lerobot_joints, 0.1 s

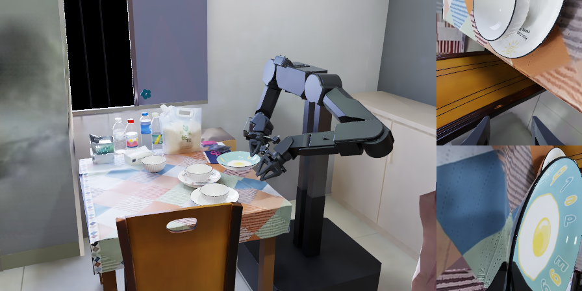R joints -11 15 55 -130 19 52 66, 245 48 116, 59 50 -64, 61 24 75, 3. L joints 4 -73 -42 129 0 0 -51, 330 313 137, 78 2 -63, -61 -22 -76, 33. Camera 974 1634 796, -31 -89 -34, -94 33 0
{"right_j1.pos": -11.3, "right_j2.pos": 15.0, "right_j3.pos": 54.9, "right_j4.pos": -129.6, "right_j5.pos": 19.0, "right_j6.pos": 52.4, "right_j7.pos": 66.0, "right_grip.pos": 3, "left_j1.pos": 4.1, "left_j2.pos": -72.5, "left_j3.pos": -41.5, "left_j4.pos": 128.7, "left_j5.pos": -0.2, "left_j6.pos": -0.4, "left_j7.pos": -51.3, "left_grip.pos": 33}

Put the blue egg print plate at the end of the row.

{"right_j1.pos": -11.3, "right_j2.pos": 15.0, "right_j3.pos": 54.6, "right_j4.pos": -129.7, "right_j5.pos": 18.6, "right_j6.pos": 52.4, "right_j7.pos": 66.1, "right_grip.pos": 0, "left_j1.pos": 4.4, "left_j2.pos": -72.5, "left_j3.pos": -41.5, "left_j4.pos": 129.0, "left_j5.pos": 0.2, "left_j6.pos": -0.7, "left_j7.pos": -51.6, "left_grip.pos": 34}
